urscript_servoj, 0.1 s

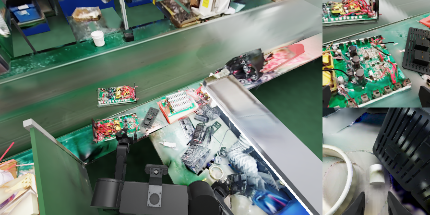R joints 47 45 5 -128 -69 -64 -9, 154 -442 13, 60 -52 -60, -65 -76 -1, 25. L joints -1 -5 1 112 6 1 -43, 448 221 96, 93 -2 -38, -1 -100 2, 99. Camera -86 -9 1227, 56 0 -83, 5 -100 3
servoj([0.8241, 0.7835, 0.0931, -2.2425, -1.1989, -1.1183, -0.1539]) # right
rq_move(190) # right
servoj([-0.0204, -0.0806, 0.0245, 1.9541, 0.1079, 0.0132, -0.7550]) # left
rq_move(2) # left

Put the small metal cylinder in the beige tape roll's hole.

servoj([0.8131, 0.7958, 0.0751, -2.2300, -1.2081, -1.1100, -0.1416]) # right
rq_move(189) # right
servoj([-0.0253, -0.0803, 0.0245, 1.9522, 0.1077, 0.0128, -0.7482]) # left
